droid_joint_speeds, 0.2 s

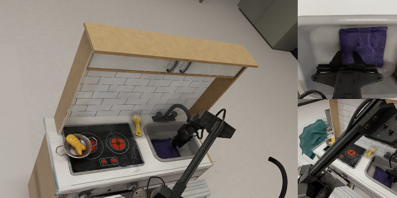R joints -45 43 3 2 44 -46, 271 -264 37, 1 1 -100, 0 100 1, 23. Camera -203 498 912, 54 -54 -65, -34 -84 42

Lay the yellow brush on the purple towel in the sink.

[0.02, -0.15, 0.05, 0.00, 0.09, 0.02, 0.57]
